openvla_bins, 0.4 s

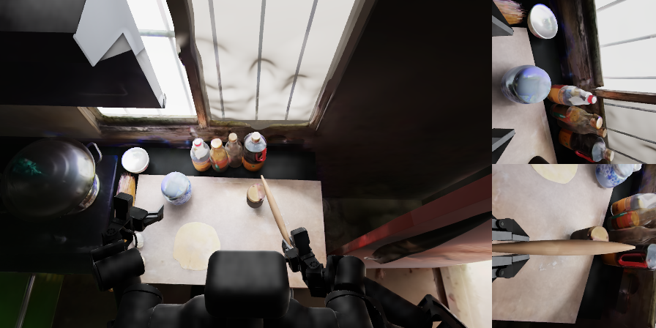R 149 275 1061, -24 -24 94, 94 -31 16, 18. L -333 126 1055, 24 -49 84, 96 25 -12, 107. Camera 1286, 1 -39 -92

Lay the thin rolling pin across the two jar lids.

112 97 145 149 109 116 0 128 128 128 128 128 128 255
